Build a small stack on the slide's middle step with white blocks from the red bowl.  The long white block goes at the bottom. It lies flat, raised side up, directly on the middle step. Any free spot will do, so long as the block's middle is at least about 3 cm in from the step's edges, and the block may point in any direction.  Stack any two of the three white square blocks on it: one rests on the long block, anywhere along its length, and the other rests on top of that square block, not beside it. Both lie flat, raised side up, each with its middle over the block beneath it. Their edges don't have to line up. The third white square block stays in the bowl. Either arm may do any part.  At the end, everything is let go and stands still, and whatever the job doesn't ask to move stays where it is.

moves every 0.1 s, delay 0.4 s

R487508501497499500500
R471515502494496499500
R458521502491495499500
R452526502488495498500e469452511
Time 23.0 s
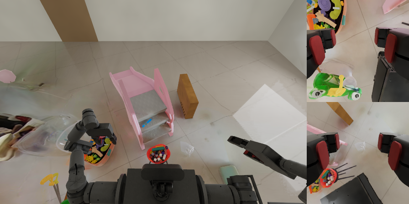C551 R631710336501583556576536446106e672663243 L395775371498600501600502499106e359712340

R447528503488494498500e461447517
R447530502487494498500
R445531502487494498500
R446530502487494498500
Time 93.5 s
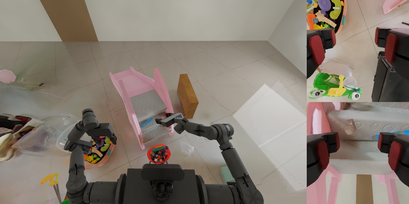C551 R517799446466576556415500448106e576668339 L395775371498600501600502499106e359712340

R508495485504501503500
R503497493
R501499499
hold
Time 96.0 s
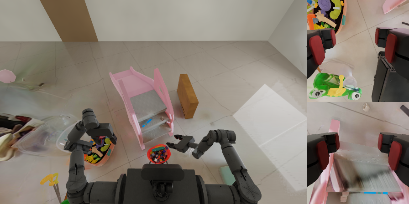C551 R544857407457577547426500433106e592703348 L395775371498600501600502499106e359712340

R493530499499508500500
R495522498499507500500e498523489
R496517498500506500500e514521495
R497509499500504500500
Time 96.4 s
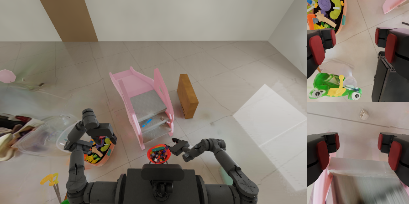C551 R539875409464578551419500442106e585722343 L395775371498600501600502499106e359712340

R500503500
R502501500e495499499
Re490497498
Re489497498
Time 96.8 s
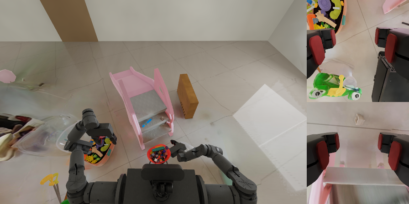C551 R535886408468578555413500450106e584734338 L395775371498600501600502499106e359712340

Re489497498
Re489497498
Re489497498
R500503499499502499460
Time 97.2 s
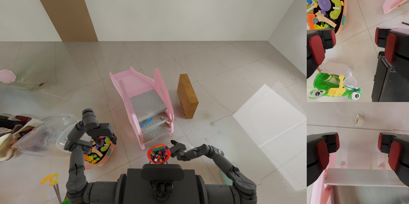C551 R535886408469578555413500451106e587735338 L395775371498600501600502499106e359712340

R499507499498504499460
R500509499498505499500
R502509499498507499492
R500508500499507499491e520528484
R502510499499506499511e503520486
R502510498499506500500
R501508500500505500500
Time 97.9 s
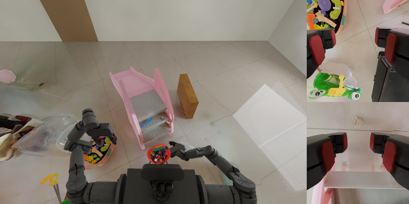C551 R534889408471578556411499455057e595741336 L395775371498600501600502499106e359712340

R498508499500504500508
R499508499500504500500
R499508499500504500500e479502494
R499508499500503500507e478501493
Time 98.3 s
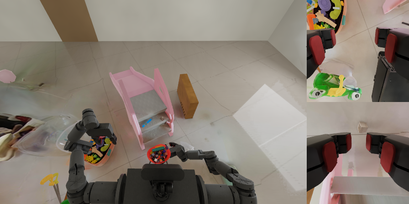C551 R537892409478579557407500463047e598749332 L395775371498600501600502499106e359712340

R500507501500502500505
R498507499
R499504499500500500506
R499501499500500500506
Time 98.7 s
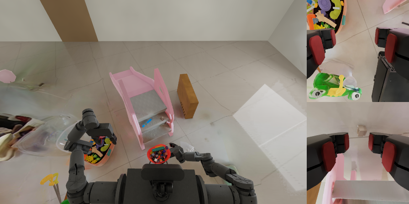C551 R536896409481579559405500470061e590751328 L395775371498600501600502499106e359712340

hold
R500500500500500500505
R500501500500500500508
hold
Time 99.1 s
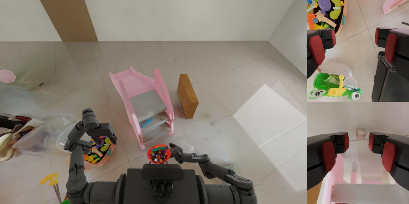C551 R536898408482579559404500470057e585752326 L395775371498600501600502499106e359712340

hold
R500500500500500500507
hold
hold
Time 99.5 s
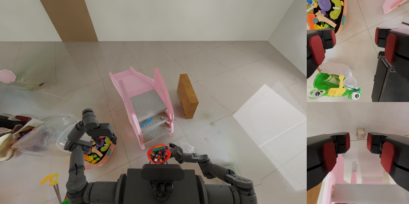C551 R536898408482579559404500471053e585752326 L395775371498600501600502499106e359712340

R500500500500500500508
hold
hold
R500500500500500500510
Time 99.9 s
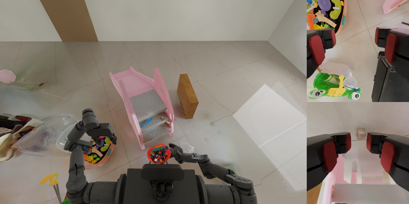C551 R536898408482579559404500471056e585752326 L395775371498600501600502499106e359712340

hold
hold
R500500500500500500511
hold
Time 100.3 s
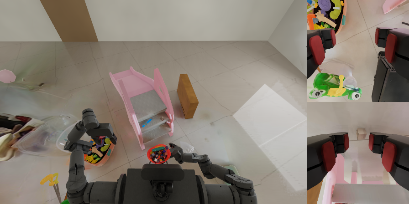C551 R536898408482579559404500471060e585752326 L395775371498600501600502499106e359712340

hold
R500500500500500500508
hold
hold
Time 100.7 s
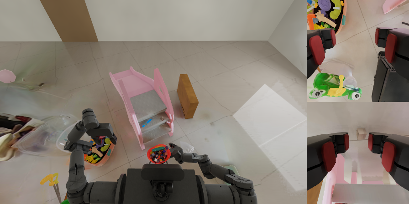C551 R536898408482579559404500471060e585752326 L395775371498600501600502499106e359712340

R500500500500500500507
hold
hold
R500500500500500500507
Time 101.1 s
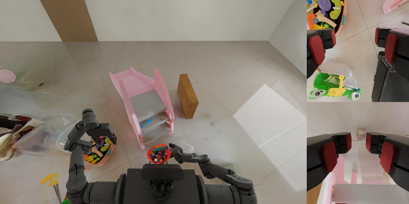C551 R536898408482579559404500471054e585752326 L395775371498600501600502499106e359712340

R500500500500500500506
hold
R500501500500500500506
R500502500500500500507
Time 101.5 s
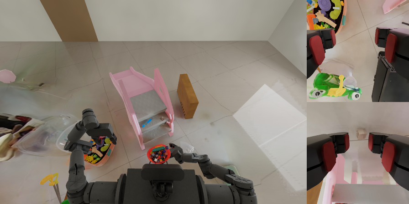C551 R536898409482579559404501471059e585752326 L395775371498600501600502499106e359712340

R499502500
R500502501
R499502500500500500507
R500503500
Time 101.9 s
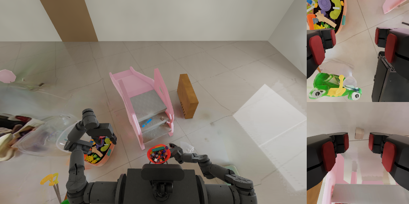C551 R536898408482579559404500471062e585752326 L395775371498600501600502499106e359712340

R500503500500500500505
R500502500500500500508
R499502499
R500503499
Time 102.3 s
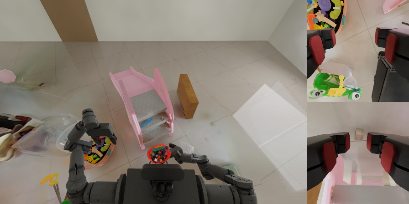C551 R536899409482579559404500471053e583752325 L395775371498600501600502499106e359712340

R500500500
R500500500500500500505
R501496497
R501491498
